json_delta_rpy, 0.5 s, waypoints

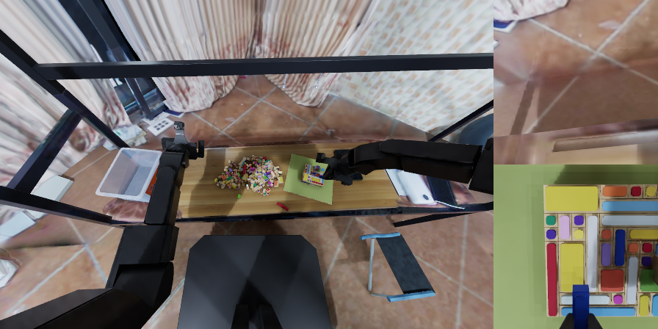R 480 -281 68, 9 25 -96, 95 -31 1, 6. L 616 265 118, 86 8 -51, 1 -99 -14, 99. Base. Camera 220 24 622, 50 0 -87, 0 -100 -1

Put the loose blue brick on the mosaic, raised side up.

{"right": {"position": {"x": -0.5, "y": -2.0, "z": -12.2}, "rotation": {"roll": 0.0, "pitch": 0.2, "yaw": 0.2}, "grip": 0.00}, "left": {"position": {"x": 0.0, "y": 0.0, "z": 0.1}}, "base": {"forward": -0.1, "left": -0.1, "turn_left": 0.0}}
